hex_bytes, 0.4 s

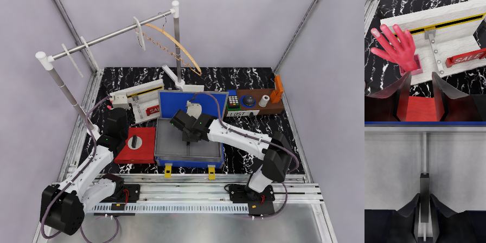R 30 811 393, -7 85 52, 100 8 -1, 13. L -255 763 497, -11 30 95, 99 3 10, 30. Camera 947, 0 86 50, 100 0 0

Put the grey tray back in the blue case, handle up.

8077F87F480880F802FFF800800800800800800A58
